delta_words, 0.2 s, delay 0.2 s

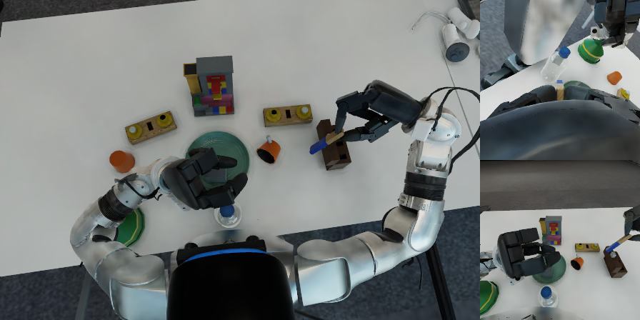R 181 456 188, -71 51 -48, -69 -43 58, 7, tips -21 74 119, -21 96 120, -53 48 55. L -6 459 118, 92 23 31, 38 -59 -71, 37, tips 26 58 122, 30 111 119, 58 47 55. Camera 725, 0 96 29, 100 0 0

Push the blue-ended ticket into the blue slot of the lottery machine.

R left 94 up 14 near 20 tipnear 1 ccw 24 tipleft 23 close 7t500500500i500500500m500500500 L right 0 tipaway 0 open 6t500501500i500499500m500500500
